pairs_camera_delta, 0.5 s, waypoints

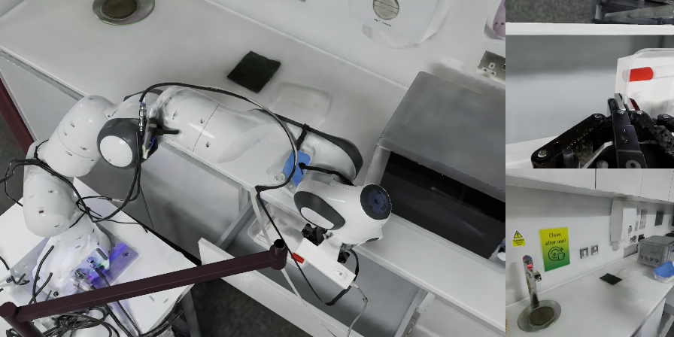R 148 202 1311, -24 42 88, -80 -59 6, 3. Camera 1278, 0 -57 -82

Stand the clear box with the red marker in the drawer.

position x=+20 y=+29 z=+21 rotation rx=+0.7 ry=-0.2 rz=+1.0 grip=-3
